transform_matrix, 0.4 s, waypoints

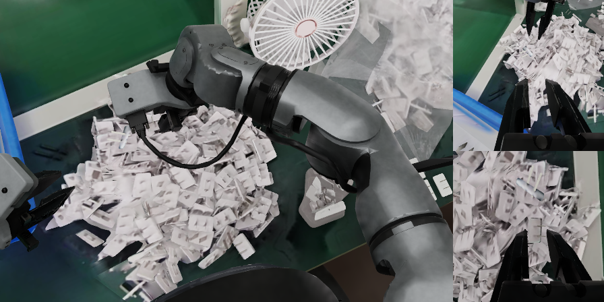R 336 11 60, -1 42 -91, 100 -3 -2, 23. L 277 154 123, 33 -72 -61, -91 -43 1, 21. Camera 96 1 737, 24 -9 -97, -35 -94 0
right matrix: 0.035 0.999 -0.010 0.336 0.907 -0.028 0.420 0.011 0.419 -0.024 -0.908 0.060; gripper: 0.023
left matrix: 0.268 -0.905 0.330 0.277 -0.554 -0.425 -0.716 0.154 0.789 0.009 -0.615 0.123; gripper: 0.021

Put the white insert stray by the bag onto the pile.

right matrix: 0.029 1.000 -0.011 0.337 0.909 -0.021 0.416 0.011 0.415 -0.022 -0.909 0.083; gripper: 0.022
left matrix: 0.268 -0.905 0.330 0.277 -0.553 -0.425 -0.717 0.154 0.789 0.009 -0.614 0.123; gripper: 0.020
